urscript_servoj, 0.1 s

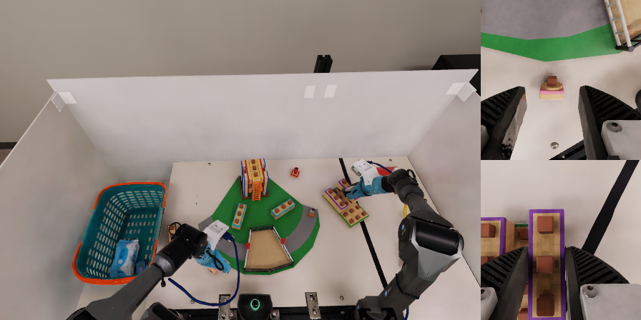R joints -24 108 -73 34 45 -71, 434 -355 65, 44 24 -86, 47 -88 0, 31. L joints -32 70 -40 -4 58 5, 168 165 79, 8 -13 -99, -57 -82 7, 48. Camera -80 70 905, 63 0 -78, -2 -100 -1
servoj([-0.4105, 1.8776, -1.2729, 0.5978, 0.7812, -1.2363]) # right
rq_move(168) # right
servoj([-0.5624, 1.2160, -0.6996, -0.0762, 1.0085, 0.0872]) # left
rq_move(122) # left

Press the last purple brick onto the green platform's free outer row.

servoj([-0.4084, 1.8764, -1.2666, 0.5922, 0.7712, -1.2344]) # right
rq_move(255) # right
servoj([-0.6100, 1.2056, -0.6564, -0.0061, 0.9765, 0.0443]) # left
rq_move(119) # left
